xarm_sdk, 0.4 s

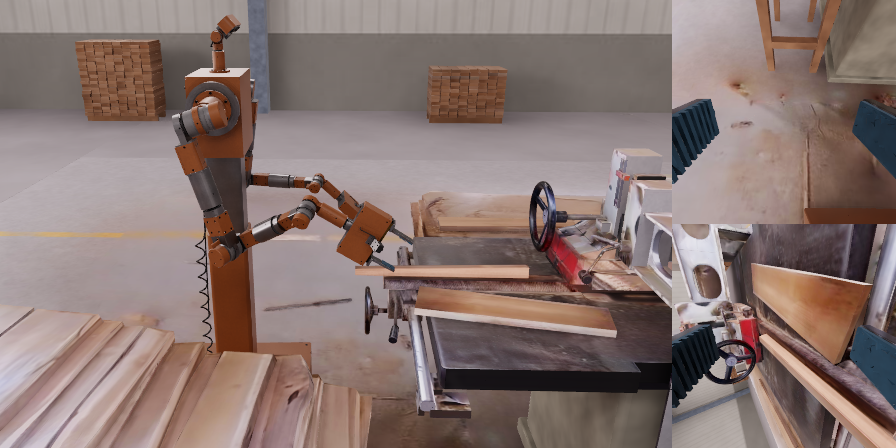R 557 -498 172, 86 -9 -50, -49 5 -87, 88. L 527 383 -57, 73 1 -69, 0 -100 -1, 88. Base. Camera 360 -2085 841, 1 94 -34, 100 -1 0
right.set_servo_cartesian([556.9, -498.5, 171.6, -119.7, 0.0, -95.7])
right.set_gripper_position(850)
left.set_servo_cartesian([527.4, 383.3, -56.8, -179.5, -46.7, -0.3])
left.set_gripper_position(850)
base.move(0.0, 0.0, 0.0)

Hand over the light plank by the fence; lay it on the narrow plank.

right.set_servo_cartesian([556.9, -498.5, 143.9, -119.7, 0.0, -95.7])
left.set_servo_cartesian([527.4, 383.3, -84.4, -179.4, -46.8, -0.4])
base.move(-0.1, 0.0, 0.0)
